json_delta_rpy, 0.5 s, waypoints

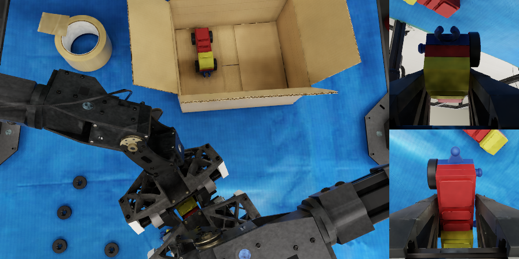R -177 -6 170, 7 5 -100, -57 82 0, 31. L -158 7 170, -47 -31 -83, 56 -83 -1, 31. Camera -135 11 681, 21 -2 -98, 1 -100 2

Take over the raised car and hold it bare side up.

{"right": {"position": {"x": -1.2, "y": -1.4, "z": 0.0}, "rotation": {"roll": -0.2, "pitch": -0.1, "yaw": -0.1}, "grip": 0.36}, "left": {"position": {"x": -0.9, "y": 0.7, "z": -0.2}, "rotation": {"roll": 0.2, "pitch": -0.1, "yaw": -0.7}, "grip": 0.76}}
